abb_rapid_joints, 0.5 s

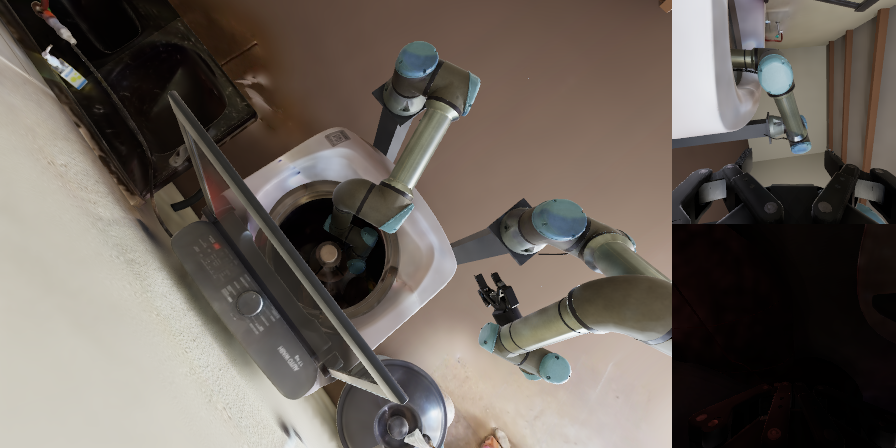R joints 112 13 68 -133 -116 -215, 360 -136 27, -35 -61 -71, 90 -42 -8, 0. L joints 115 -58 126 -65 -142 -80, 213 319 666, -21 -98 5, -11 7 99, 88. Camera 607 87 1806, -11 -14 -98, -79 61 0
T_ROB_R: MoveAbsJ [112.2,13.2,68.1,-132.8,-115.6,-214.6], vmax, fine, tool0;
T_ROB_R: g_MoveTo 0.0;
T_ROB_L: MoveAbsJ [115.2,-57.9,126.3,-65.3,-142.4,-79.6], vmax, fine, tool0;
T_ROB_L: g_MoveTo 87.6;

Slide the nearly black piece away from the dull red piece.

T_ROB_R: MoveAbsJ [112.5,13.0,67.8,-132.3,-114.4,-212.7], vmax, fine, tool0;
